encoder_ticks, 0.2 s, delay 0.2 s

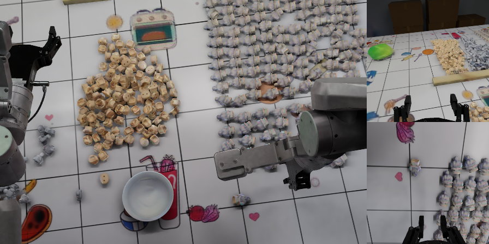R joints 90 51 -122 -122 40 56 27, 277 -181 68, 2 4 -100, 100 4 2, 29. L joints 0 14 1 -102 -10 28 -4, 563 247 148, 95 -11 -29, -12 -99 -4, 70. Camera 126 27 874, 31 -4 -95, -13 -99 0
3073,2624,664,662,2501,2685,2354,29,2048,2202,2058,891,1930,2368,2002,70

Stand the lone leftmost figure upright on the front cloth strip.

3018,2545,689,657,2505,2686,2308,28,2048,2202,2058,891,1930,2368,2002,70
